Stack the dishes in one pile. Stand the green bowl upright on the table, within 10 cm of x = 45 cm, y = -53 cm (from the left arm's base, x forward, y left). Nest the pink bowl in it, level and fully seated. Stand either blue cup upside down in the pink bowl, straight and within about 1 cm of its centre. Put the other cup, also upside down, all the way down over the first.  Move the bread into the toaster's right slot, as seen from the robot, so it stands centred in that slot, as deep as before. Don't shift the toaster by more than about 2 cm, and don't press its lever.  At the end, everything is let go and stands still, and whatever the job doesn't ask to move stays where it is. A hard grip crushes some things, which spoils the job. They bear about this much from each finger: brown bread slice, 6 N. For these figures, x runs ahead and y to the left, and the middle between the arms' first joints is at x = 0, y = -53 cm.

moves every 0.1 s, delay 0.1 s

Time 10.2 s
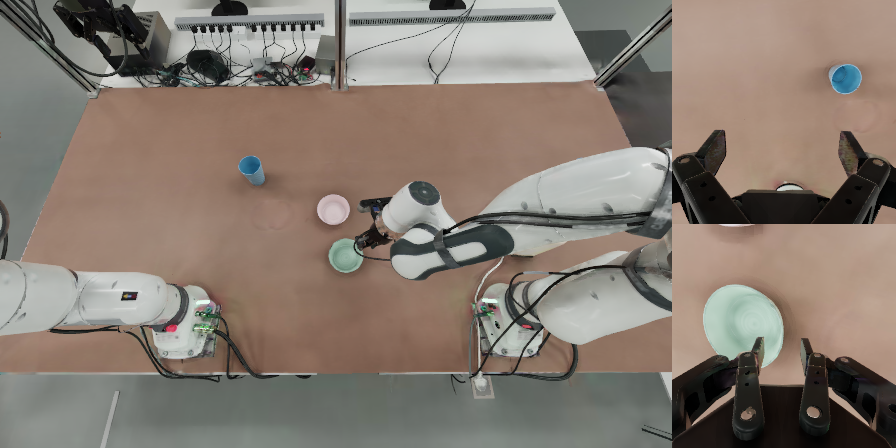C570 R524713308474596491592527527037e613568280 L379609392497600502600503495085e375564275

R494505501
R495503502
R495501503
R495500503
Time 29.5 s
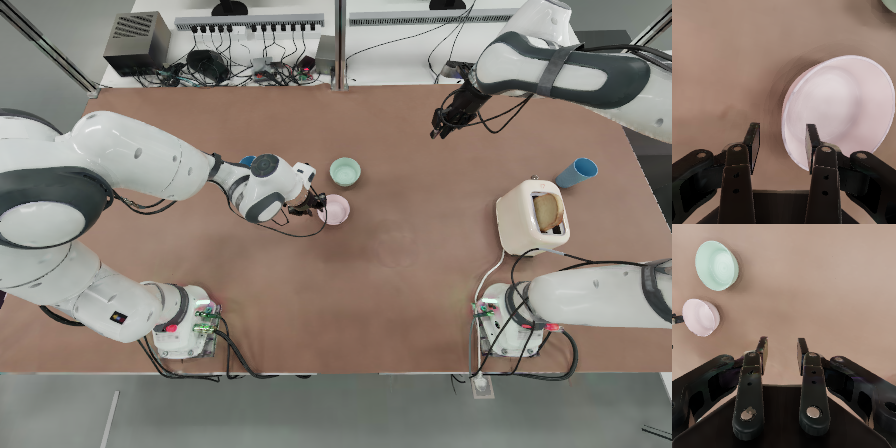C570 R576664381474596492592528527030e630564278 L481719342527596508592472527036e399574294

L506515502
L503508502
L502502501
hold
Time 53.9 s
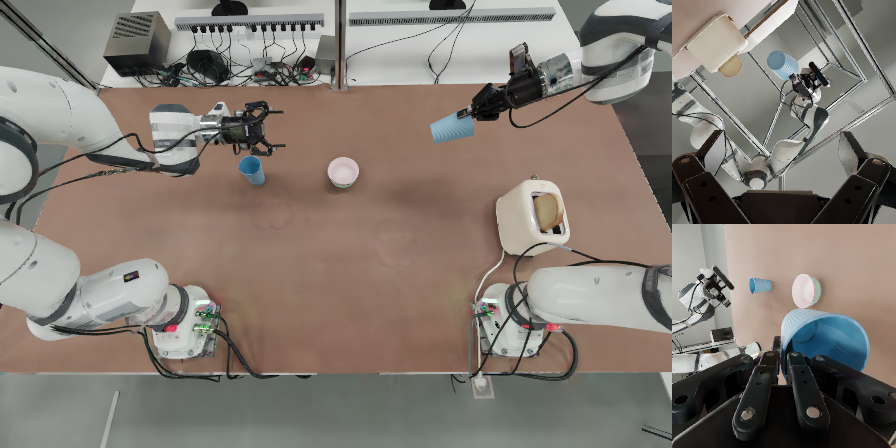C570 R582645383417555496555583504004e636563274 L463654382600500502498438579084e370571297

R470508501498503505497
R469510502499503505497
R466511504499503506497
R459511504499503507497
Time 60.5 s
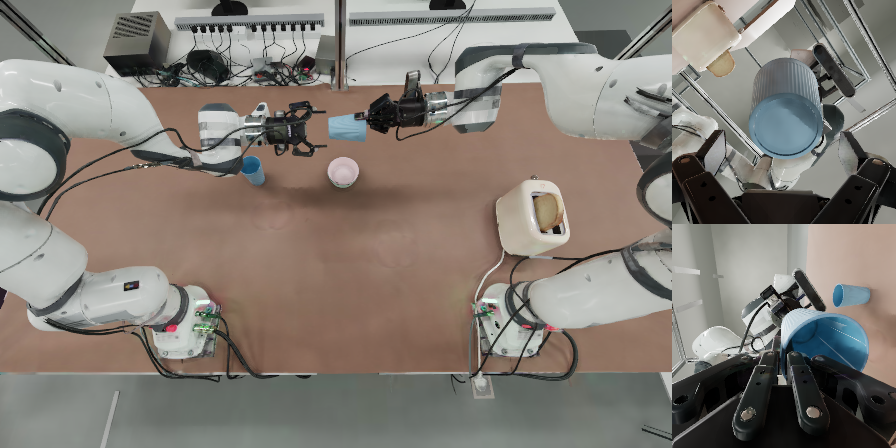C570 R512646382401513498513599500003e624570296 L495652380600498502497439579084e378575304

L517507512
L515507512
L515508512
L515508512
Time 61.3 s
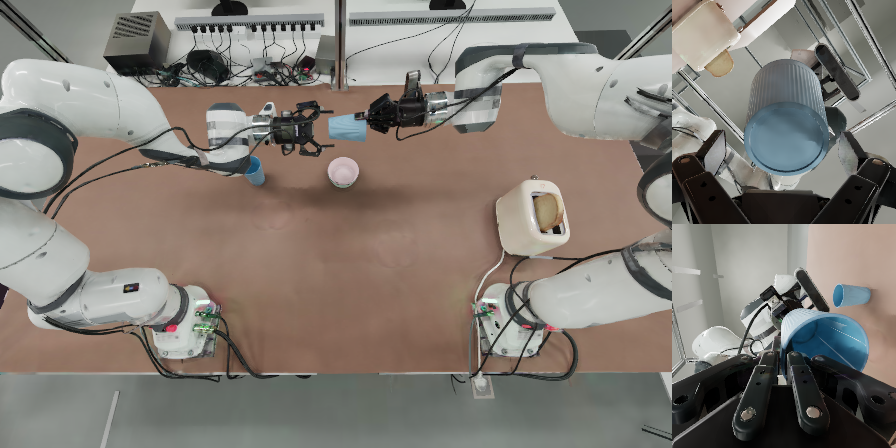C570 R512645382401513498513599500003e624570296 L500652380600498502498439580084e379576306

L508507512
L507508511
L507508511
L507507509
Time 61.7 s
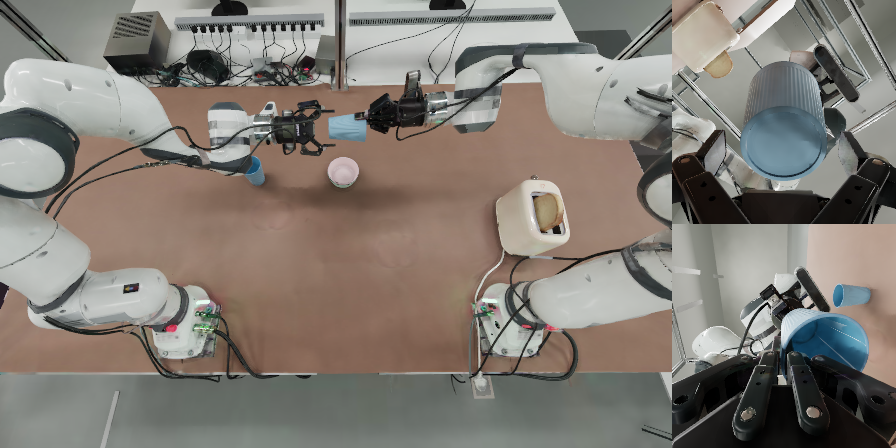C570 R512645382401513498513599500003e624570296 L501652381600498502497439579084e379577307

L506505506500500498460
L504504503500500499460
L501502501500500499460
L500500499500500500460
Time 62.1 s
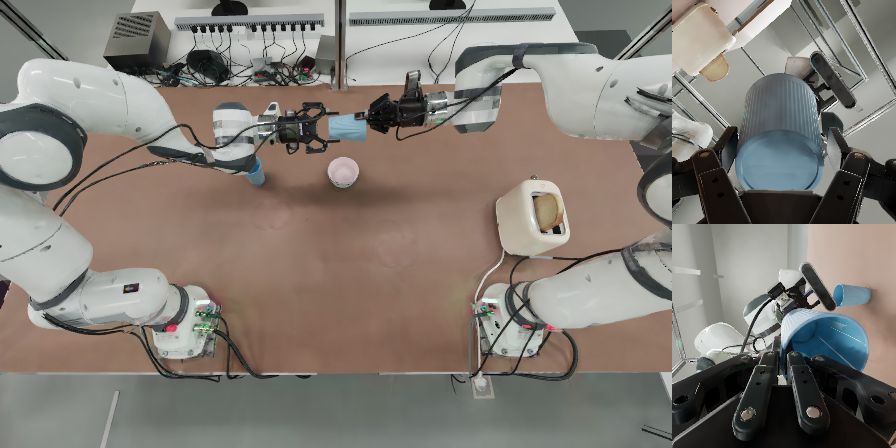C570 R512645383401513498513599500003e624570296 L503654383600497503496439579065e379580311

L499497499501500500460
L498496500501500500460
L498496500501500500460
L498496500
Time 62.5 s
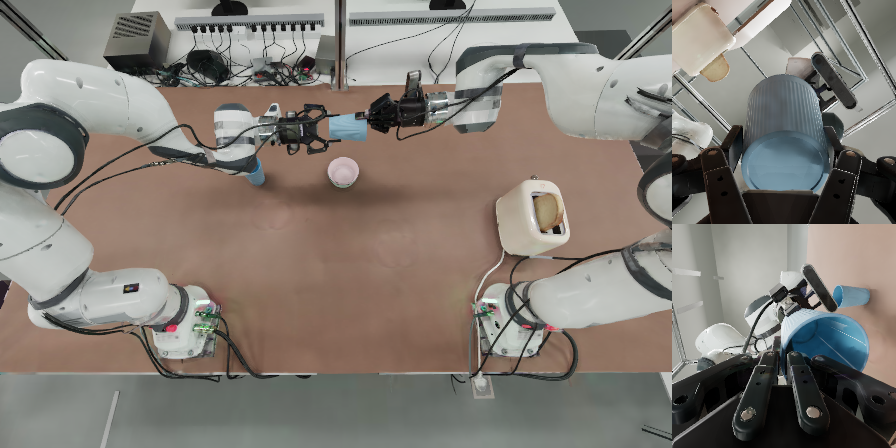C570 R512646383401513498513599500003e624570296 L503655383600497503496439579061e379580311

L498496500
L498496500
L498496499
L498496499
L498497499
L498497499
R499501499 L499498499
R499502499 L499499499
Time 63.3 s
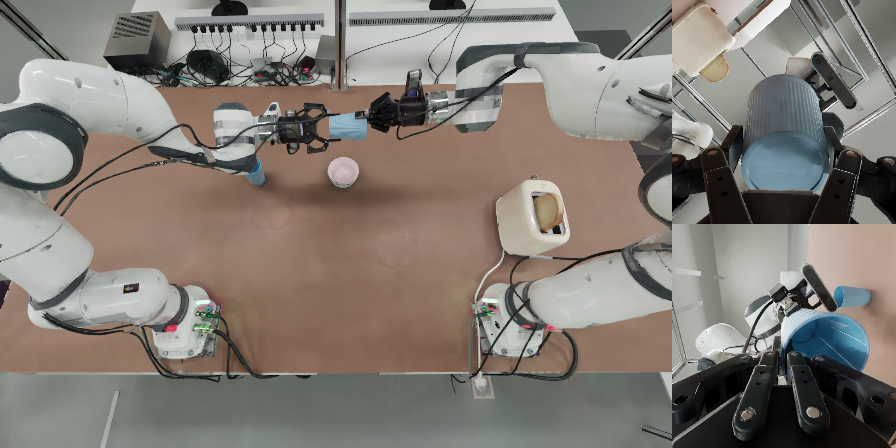C570 R512645383401513499513599500004e625570296 L503654383600497503496438579061e379580311

R499502499
R499503499
R499503499
R499503499
R499503499
R499503499
R499503499
R499503499
R500502499
R500502500
hold
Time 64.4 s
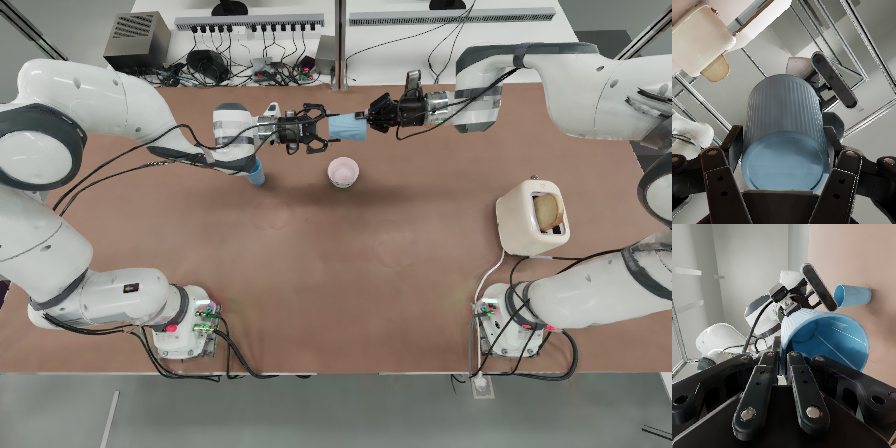C570 R512645383401512498512599500004e624570296 L502654383600497503496438579061e379580310

hold
R500501500500500499527
R500501500500500499527
R500501500500500499527
R502499504500501499515
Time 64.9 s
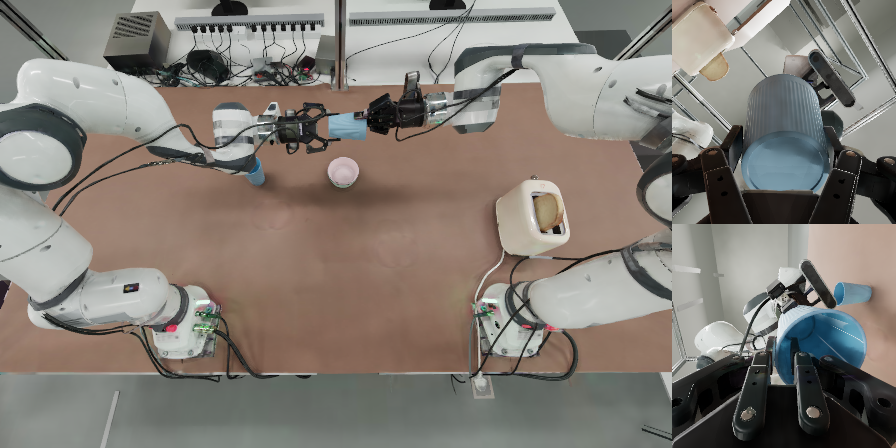C570 R511646381401512497512599500022e624570296 L502653383600496503496438578061e379580310

R505497507 L500504499
R506496508 L500505499
R506496508 L500505499
R505496507 L500505499
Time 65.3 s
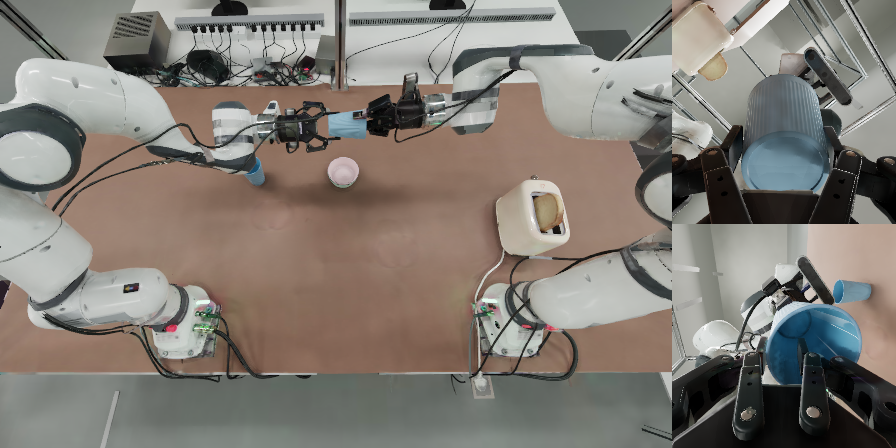C570 R511646381401513496513599500030e624570296 L502653384600496503495438578061e379579310

R503496504 L500505499
R501497501 L500504499
R500498499 L500503500
R500499498 L501502500
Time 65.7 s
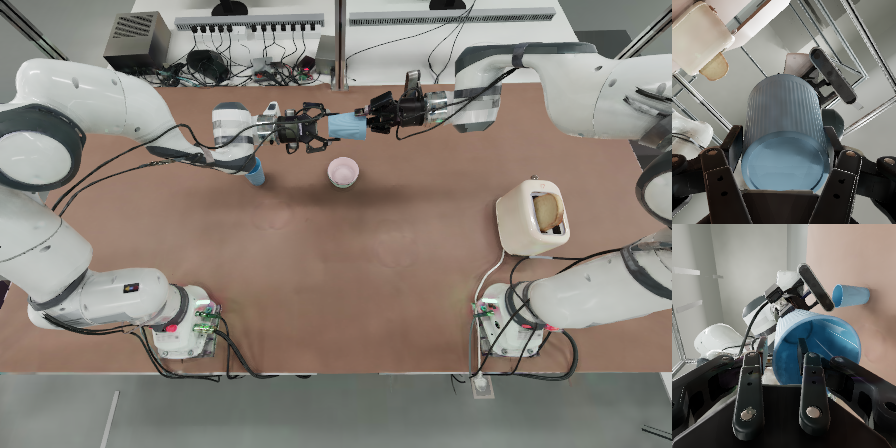C570 R512646383401513498513599500030e624570296 L502653383600496503496438578061e379579310

R509498498 L501502501
R517497498
R532496498499500500500 L495502501499500502490
R543495497497500501500 L489502501
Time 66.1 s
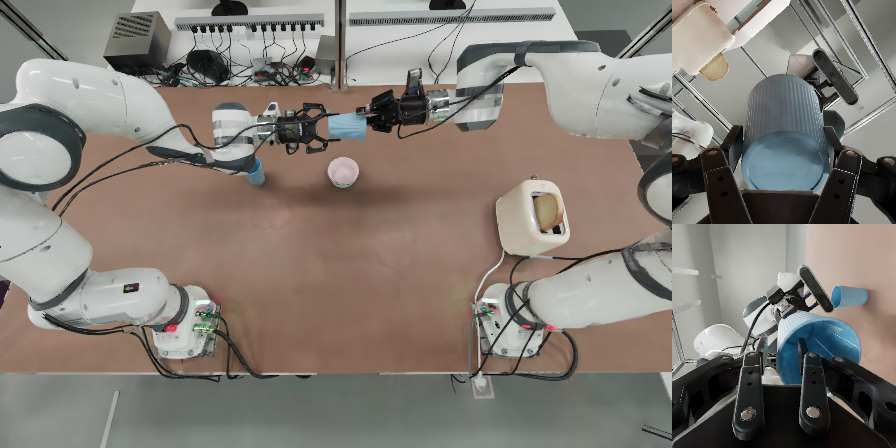C570 R514645384401514498514599500030e625570296 L502654383600496503496438578061e379579310

R547495494497500502500 L485502501499500503490
R543498492489500503500 L484505500500501509490
R536502490482500504500 L484507498500502515490
R529506489477501504500 L488511496500502522490
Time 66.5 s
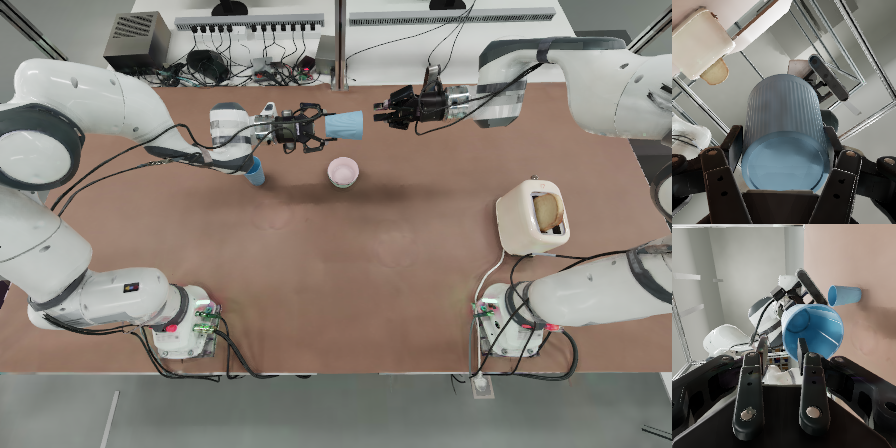C570 R526644385401513498513599494030e628569293 L499656385600499504496439579061e378579310

R526509490475501504500 L492513496501502526490
R526511491474501505540 L498515495501502528490
R526512493474501505540 L502515496501502528490
R526513494474501505540 L505515499501502527490
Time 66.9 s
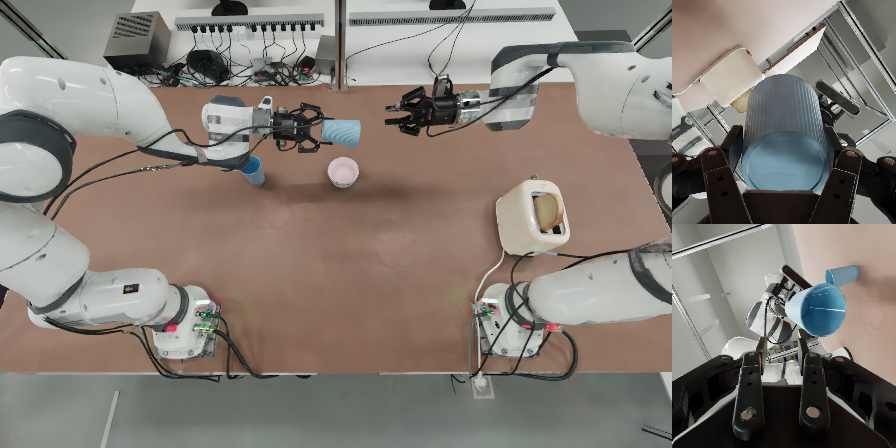C570 R534646384401510497511594468037e630568294 L497662385597523503511441580061e381576304

R525515496473501505540 L506515503502502527490
R524516497473501506530 L506515505502501526490
R524517497473501506518 L507515507502501526490
R523516498475501506506 L507514507502501526490
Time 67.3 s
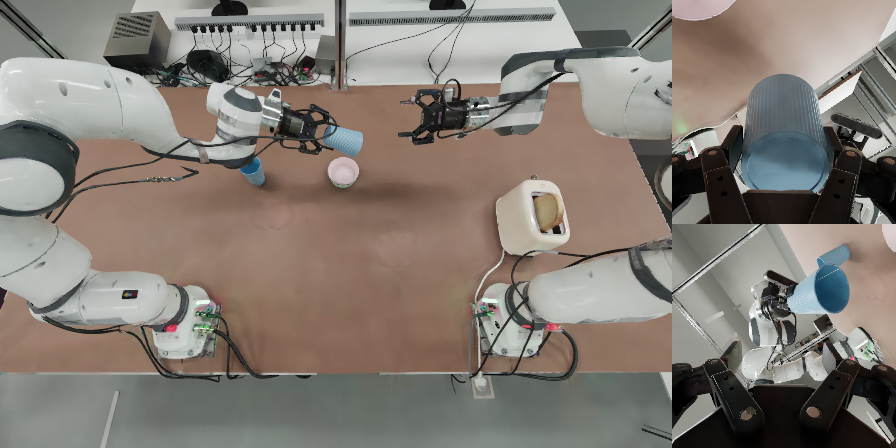C570 R542649384400507497507582443082e632569295 L499668384587550501529448580061e386574301

R522515498476501506500 L508514508501500526490
R517512498480501506500 L508515509502500525490
R513510497485500505500 L509517510502500524490
R508506497491500504500 L510519511502500524490
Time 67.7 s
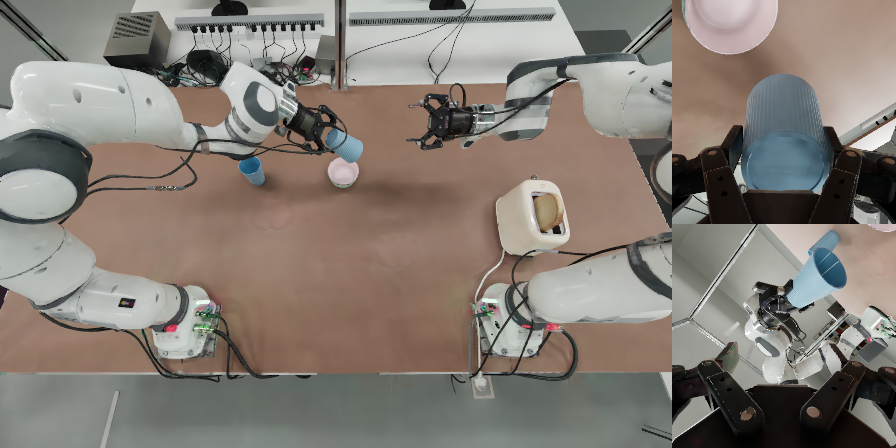C570 R548653384400503498504566425085e634570298 L501673384570572501542458580061e391575300

R504504497495500503500 L511521512501500525490
R502502497498500503500 L512522512501501525490
R502501497499499503500 L512522511500501525490
R502501497499499503500 L511522512500502525490
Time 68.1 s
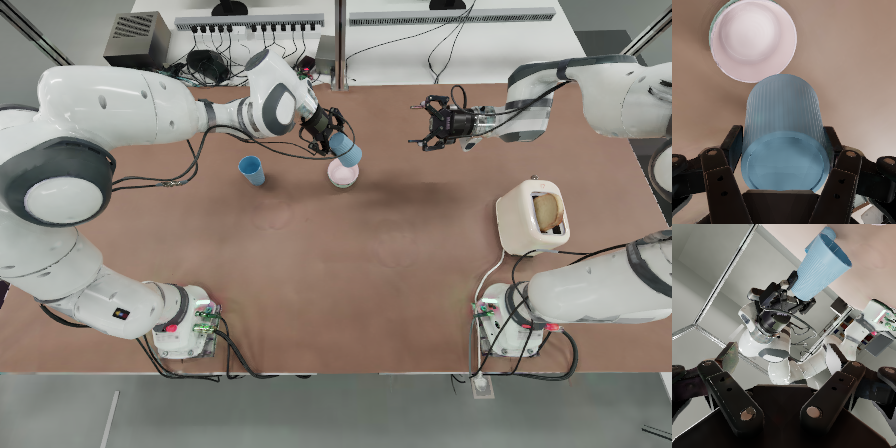C570 R549654384400503498503562422085e634570299 L503679384549587501551470581061e398577301

R502502497499499503500 L510522513500501526490
R502502498 L509523514501501526490
R502503499 L508523514501501527490
R501502500 L507525514501501524490
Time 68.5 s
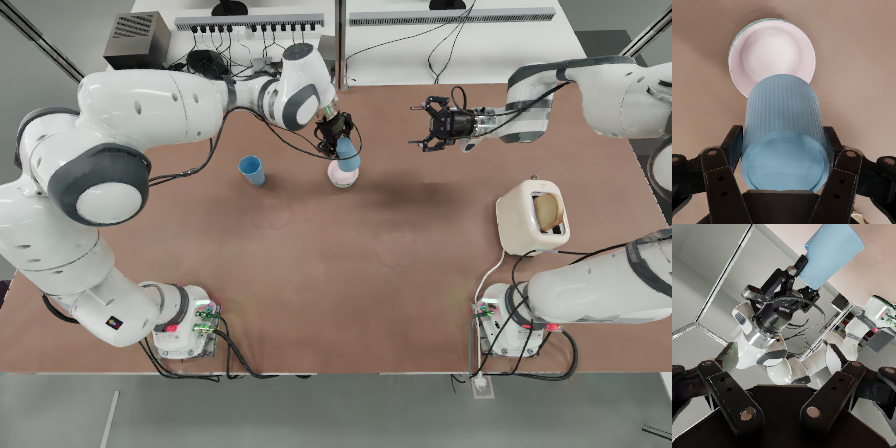C570 R549654383400501497503561421085e634571300 L505685384525597499558486580061e407583304

L505524515502501520490
L503523516503500516490
L500518515503500513490
L499514514503500509490
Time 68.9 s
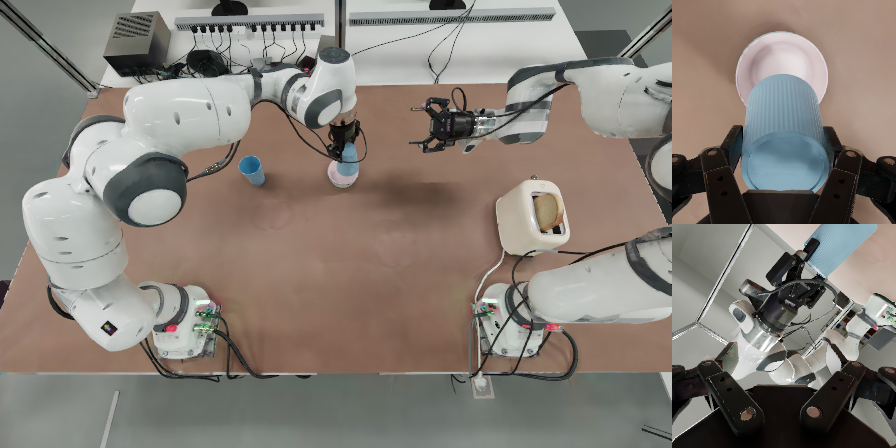C570 R550654383400500497502560420085e634571300 L507691384508600498560497580061e415591307

L498510513503501507490
L496509511503501506490
L495509510503500505490
L495510509503500505490
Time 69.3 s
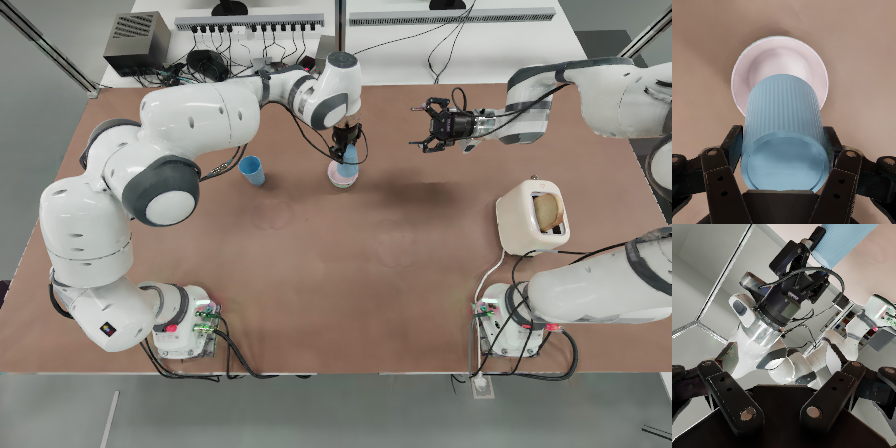C570 R550654383400500497502561421085e634571300 L507695385505600498560499580061e418595309

L496509509503501505490
L497506509503501505490
L498504509503501504490
L498502509503501504490
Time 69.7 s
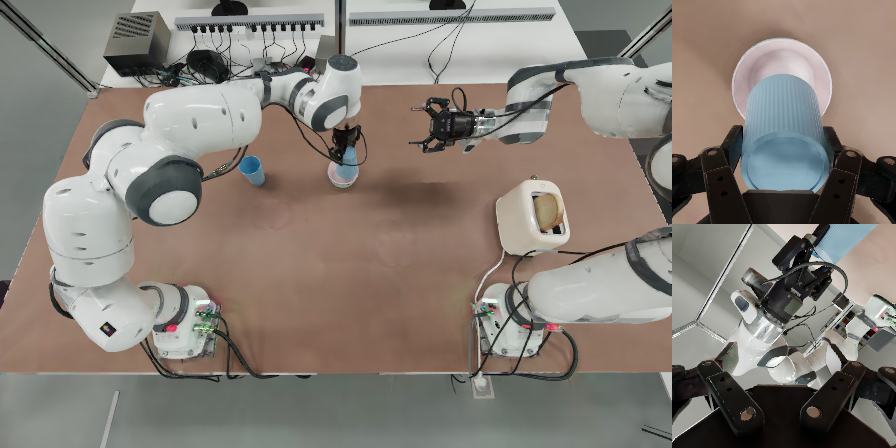C570 R550654383400500497502561421085e634571300 L507697385504600497560500580061e418596309

L497502509503501504490
L497502509503501504490
L498502507503500504490
L499501504502500503490
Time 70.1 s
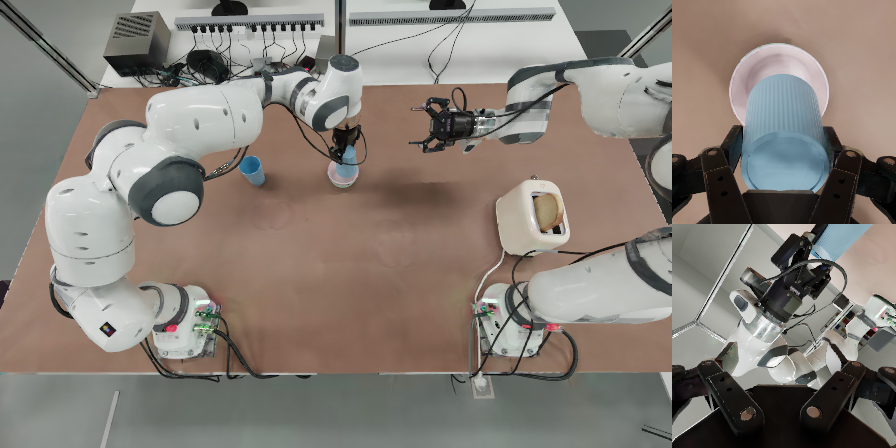C570 R550654383400500497502561421085e634571300 L506697387503600499560499580061e419597309

L500501502
hold
hold
L498499500
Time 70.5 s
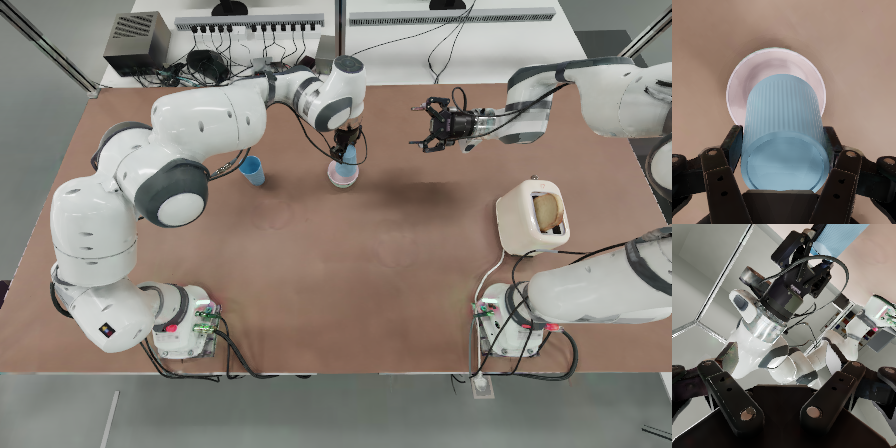C570 R550654383400500497502561421085e634571300 L507698388500600500560499580061e420598309

hold
hold
hold
hold
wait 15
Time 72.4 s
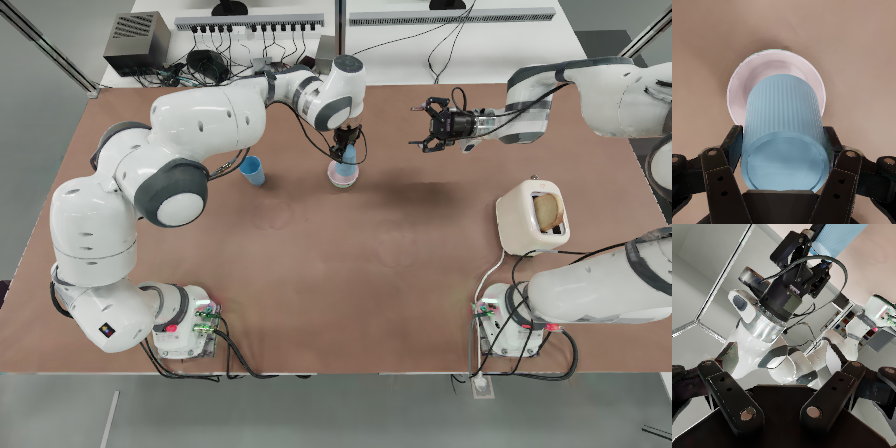C570 R550654383400500497502561421085e634571300 L506697388500600500560500580061e420598309

hold
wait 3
L497504499
L493508498
L494513499
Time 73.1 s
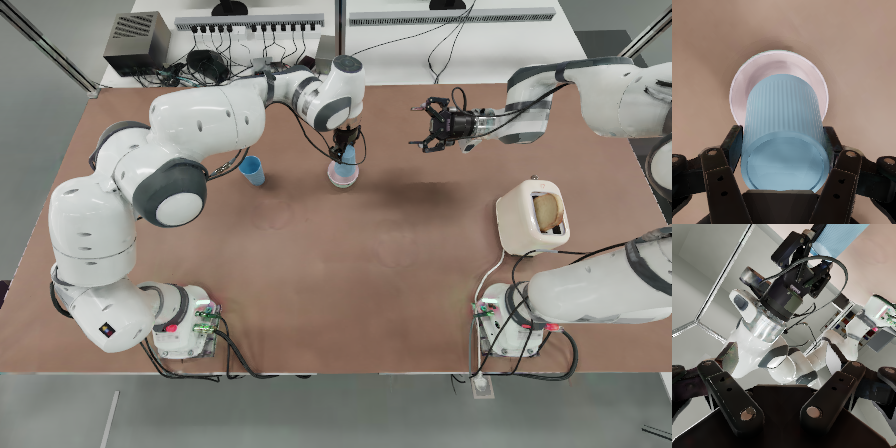C570 R550654383400500497502561421085e634571300 L505698387500600500560500580061e420597309

L496516500
L499520501
L501523501
L503526503
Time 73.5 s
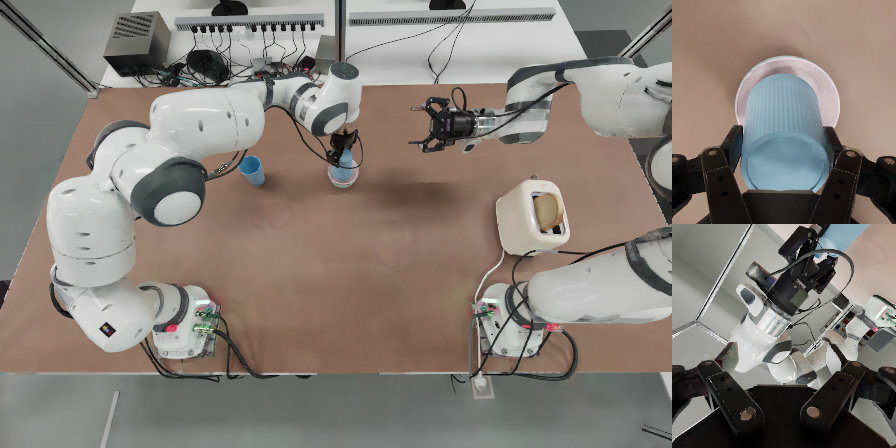C570 R550654383400500497502561421085e634571300 L503702386499600499560501580061e419597309

L504529504
L505529506
L506528507
L505521507
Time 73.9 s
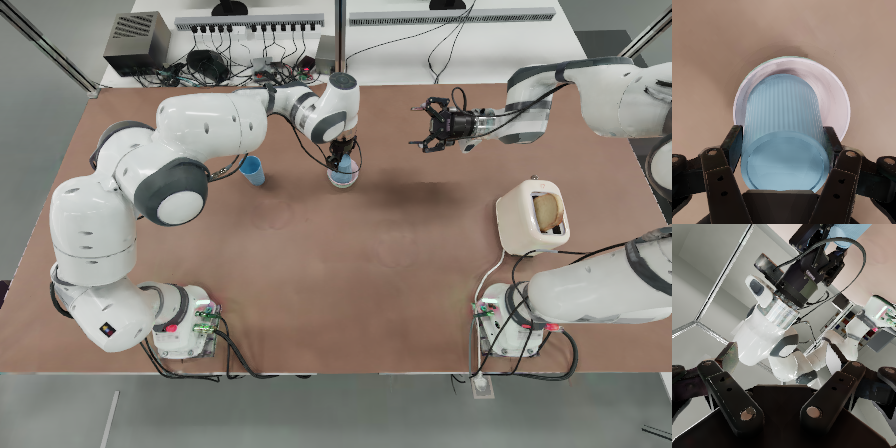C570 R550654383400500497502561421085e634571300 L503708385500600499560501580061e420598310

L505515507
L504510507
L504510506
L504510506501500499523
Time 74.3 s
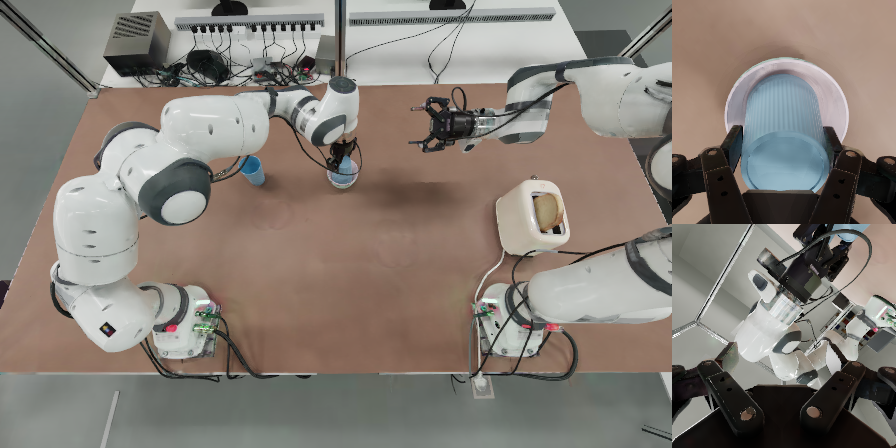C570 R550654384400500497502561421085e634571300 L503710386500600499560500580061e420599311

L504510506501500499523
L504509505501500500523
L503507504501500500519
L503502505501500500506
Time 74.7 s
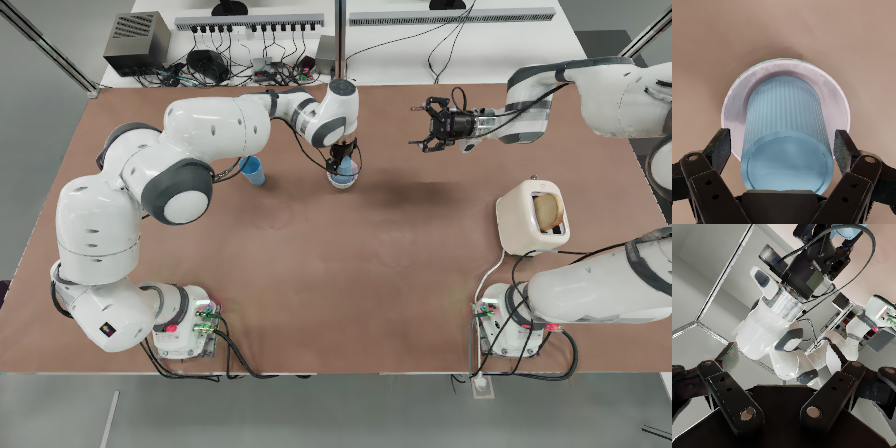C570 R550654384400500497502561421085e634571300 L503713386500600499560500580081e420600311

L503498505
L503496504
L501496502
hold
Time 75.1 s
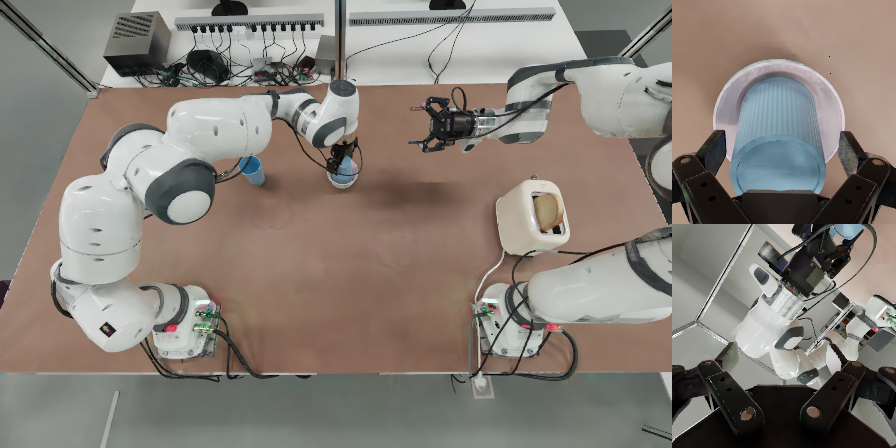C570 R550654384400500497502561421085e634571300 L504713387501600500560499580084e421601311

hold
L499501498
L499500498
L498492498
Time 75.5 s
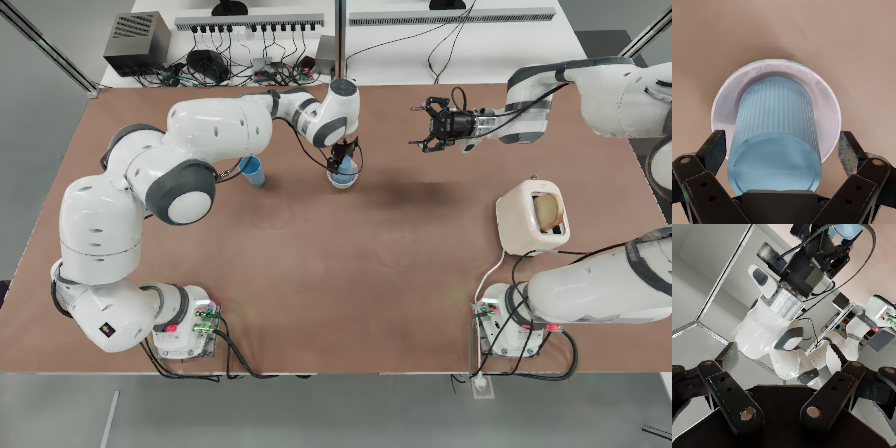C570 R550654384400500497502561421085e634571300 L504713387501600501560499580084e421601311

L498483499
L496464499499502500500
L493447498499504501500
L474439496499511501500
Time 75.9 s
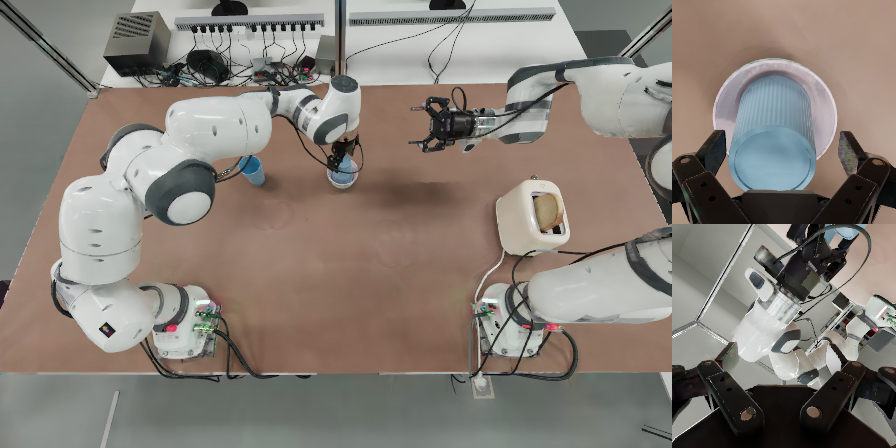C570 R550654384400500497502561421085e634571300 L504709388500600501560499580084e420600311

L456439494498518502500
L444453493498520502500
L438468491497519502500
L439480487497518502500
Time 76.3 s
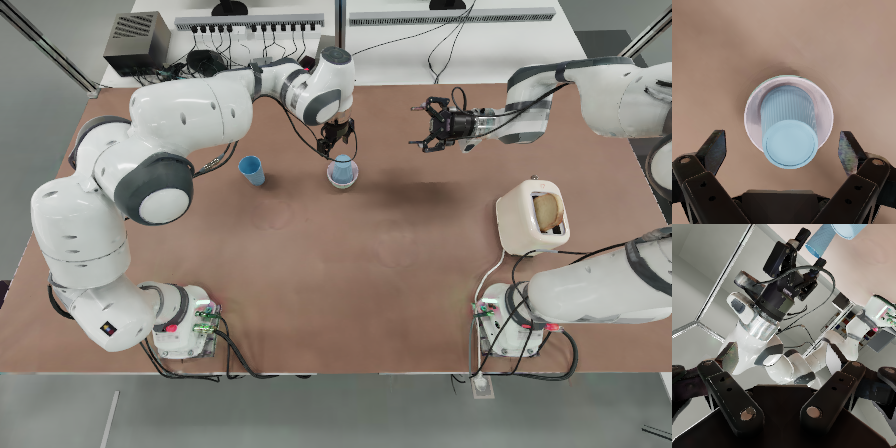C570 R550654384400500497502561421085e634571300 L496692390498600501571501570084e415592308

L455489484497514502500
L457491483498514501460
L456491484498515501460
L451490485498517501460
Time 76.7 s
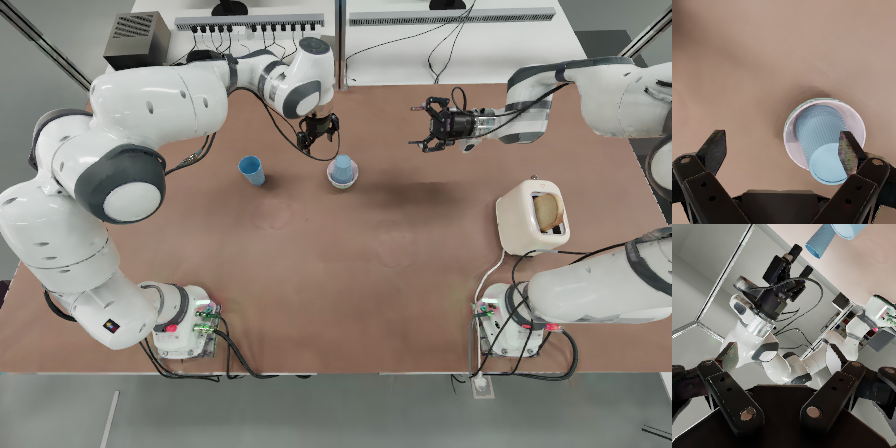C570 R550654384400500497502561421085e634571300 L482689389495600499580504560077e408585305

L459491487499513500467
L458491488499513500482
L456493488500515500493
L452494488500517500500
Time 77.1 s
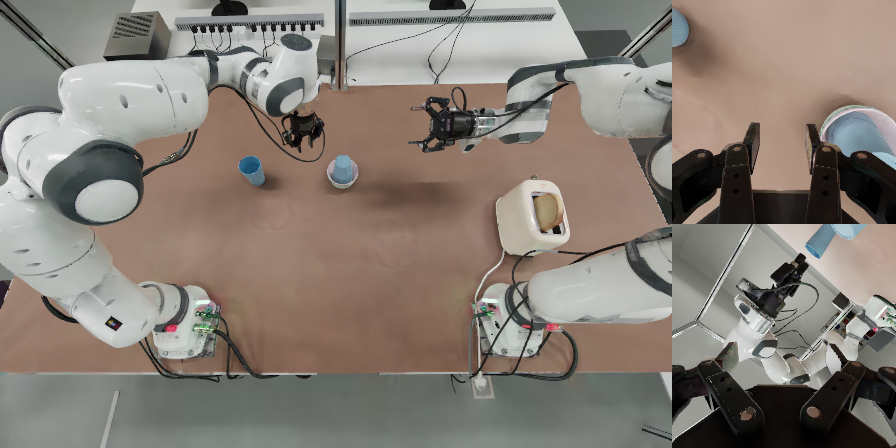C570 R550654384400500497502561421085e634571300 L470687388493600497587508549036e403580302

L461495489500513500500
L459496489500514500500
L457498489500515500500
L453499489500517499500
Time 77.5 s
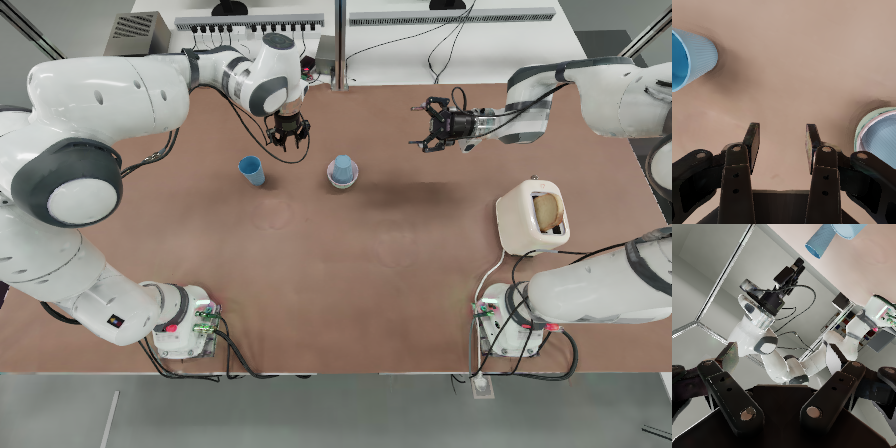C570 R550654384400500497502561421085e634571300 L458686388490599497592510538036e398576299

L462499490500513499500
L460501490501513499500
L458504490501515500500
L454507490501517500500
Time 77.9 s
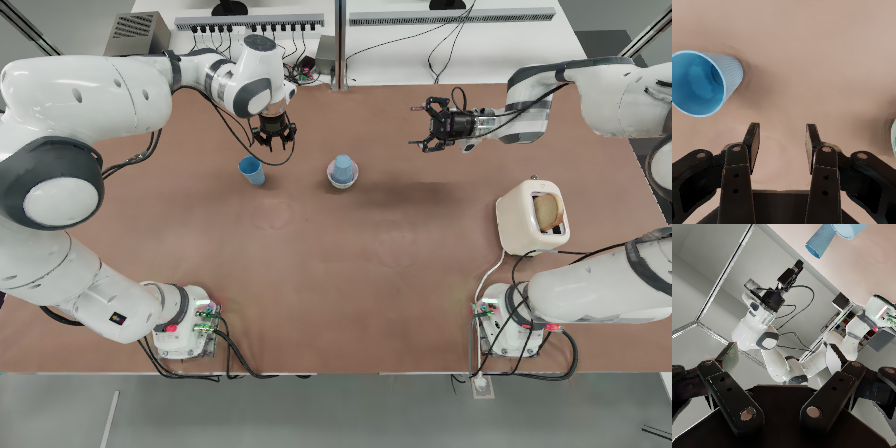C570 R550654384400500497502561421085e634571300 L447687387489599497596512525036e393574297

L462505490501513500500
L467510490501512499500
L473513490501511499500
L477515491501511499500
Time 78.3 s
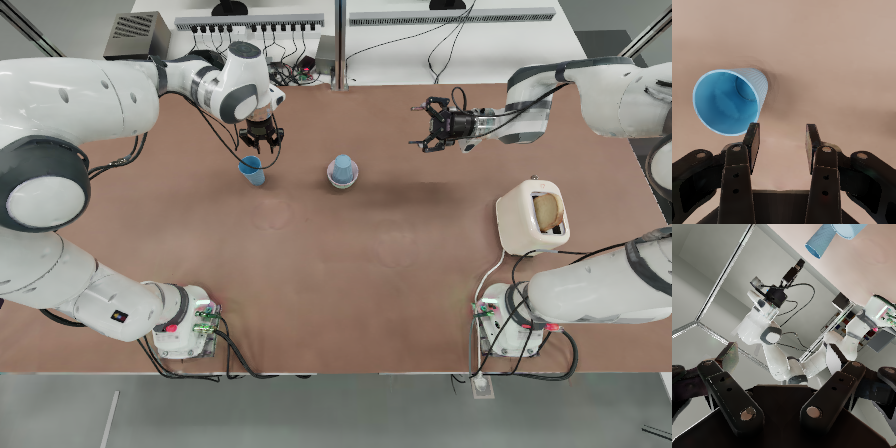C570 R550654384400500497502561421085e634571300 L436690387487599497598513514036e390572295

L479515492501510499500
L482512493501508499500
L486507493501506499500
L490506494501505499500
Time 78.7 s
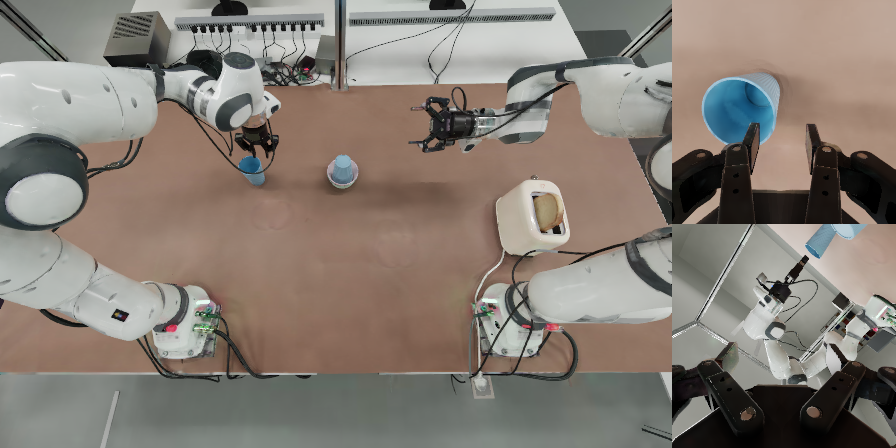C570 R550654384400500497502561421085e634571300 L431695386486599498599514507036e389572295

L493506495501504499500
L494507495502504499500
L495509496502503498500
L495510496501503498500
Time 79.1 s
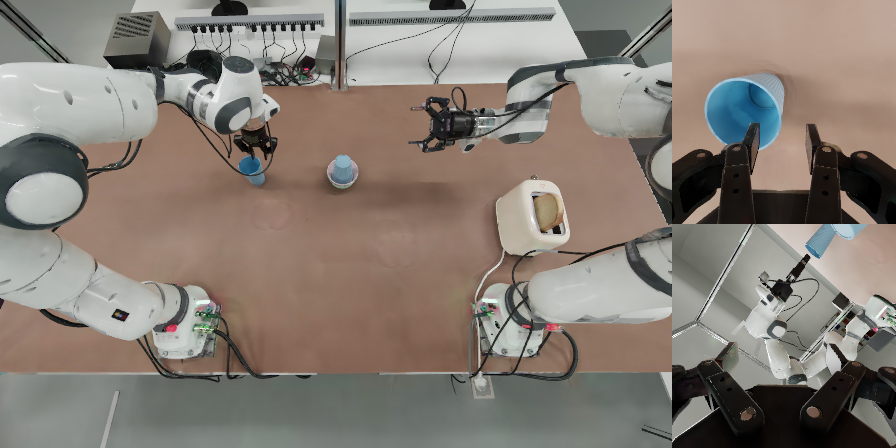C570 R550654384400500497502561421085e634571300 L430697385486599498599514505036e389572295

L494510496501503498500
L495508497501503498500
L496506498501502498500
L497504498
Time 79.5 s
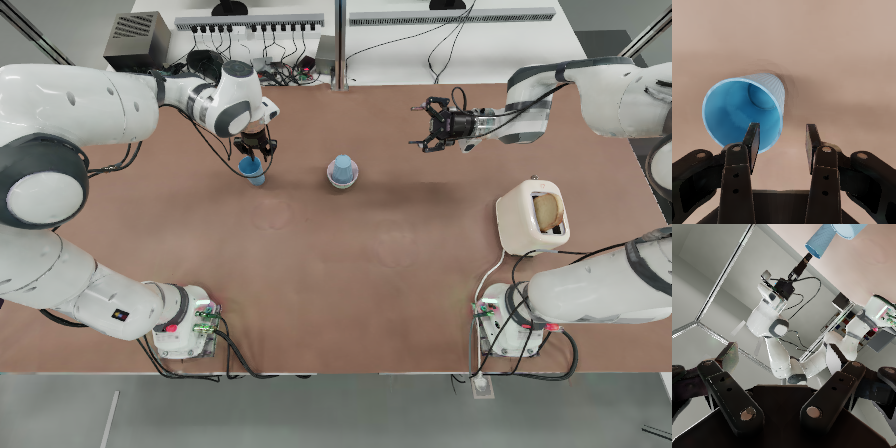C570 R550654384400500497502561421085e634571300 L429699385486599498599514504036e389572295

L497503498
L497503498
L497503498
L497502498
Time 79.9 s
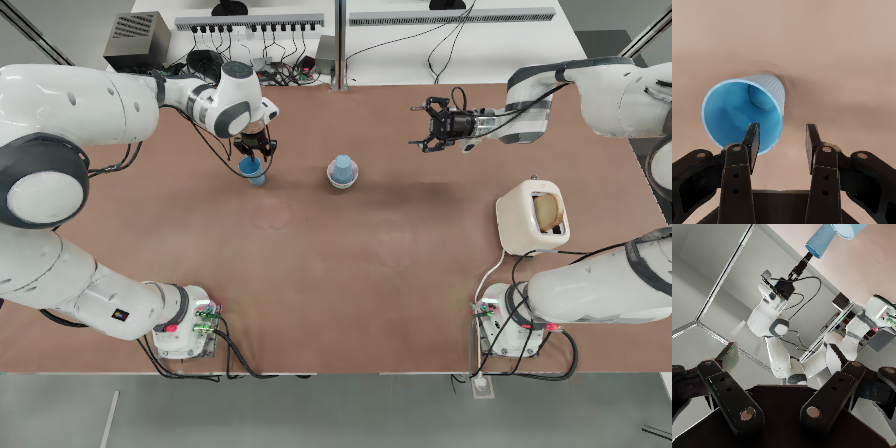C570 R550654384400500497502561421085e634571300 L429699385486599499599514504036e389572295

L498500497
L500498497
L501497497
L501496497
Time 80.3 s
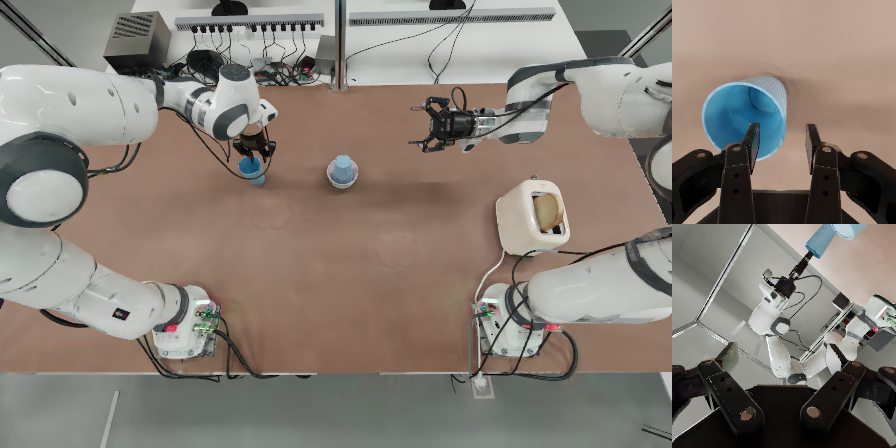C570 R550654384400500497502561421085e634571300 L428701385487599499599513503036e389572296

L501496498
L500497498
L499498499
hold
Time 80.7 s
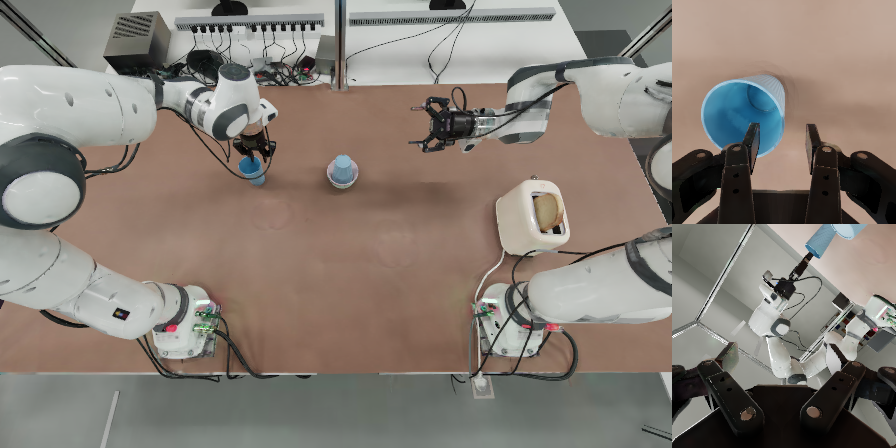C570 R550654384400500497502561421085e634571300 L429700385488599500599512503036e388571295

hold
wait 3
L500507500
L499513500
L499519500
